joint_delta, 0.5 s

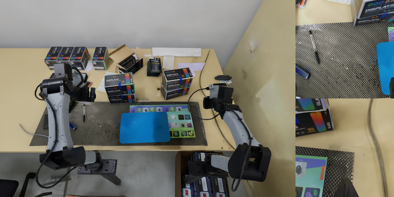R joints -6 71 51 -25 -9 -10, 355 -319 170, 71 9 -69, 13 -99 1, 0. L joints 12 76 99 -85 6 12, 270 352 306, 47 0 -88, -2 -100 -1, 98. Camera -169 30 925, 57 1 -82, 2 -100 0

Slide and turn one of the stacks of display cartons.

R520626367913431512500
